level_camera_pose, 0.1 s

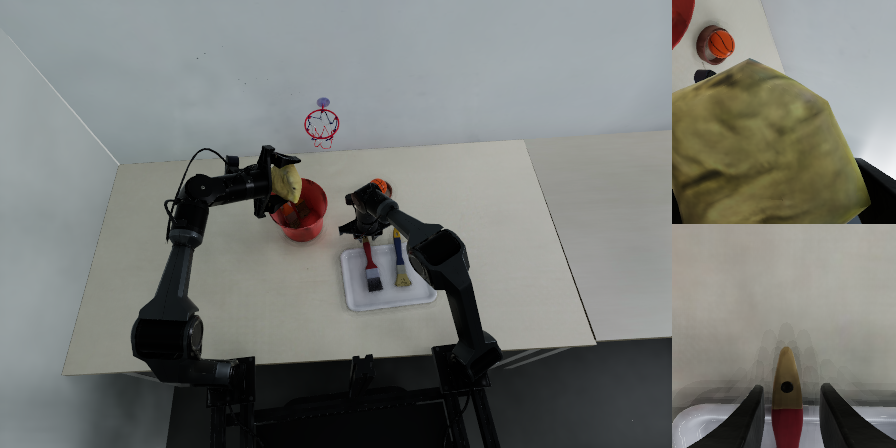R 74 1029 500, 3 100 -1, 99 -2 17, 31. L -118 714 495, 70 51 50, 22 -82 52, 85. Camera 1071, -2 88 47, 100 2 0
R519757375503600499599498517031 L471679374570551550522418552085

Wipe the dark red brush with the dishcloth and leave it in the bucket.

R518761376501600501599499517026 L471679374570551550522418552070
